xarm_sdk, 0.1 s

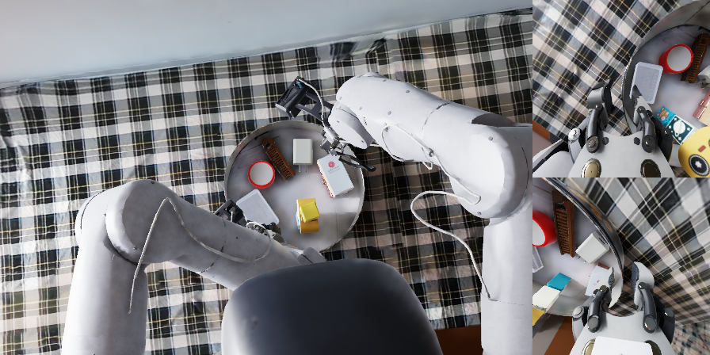R 461 -129 52, 10 10 -99, 73 -68 0, 29. L 292 59 54, 44 36 -82, 63 -77 0, 30. Camera 175 31 1277, 18 -2 -98, -11 -99 0
right.set_servo_cartesian([461.4, -129.3, 51.5, 180.0, -8.0, 46.8])
right.set_gripper_position(207)
left.set_servo_cartesian([292.4, 59.2, 53.5, 179.9, -34.9, 39.5])
left.set_gripper_position(208)

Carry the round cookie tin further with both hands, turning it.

right.set_servo_cartesian([461.4, -129.4, 46.5, 179.8, -8.0, 47.0])
right.set_gripper_position(208)
left.set_servo_cartesian([289.7, 57.8, 52.0, 180.3, -34.7, 39.8])
left.set_gripper_position(212)
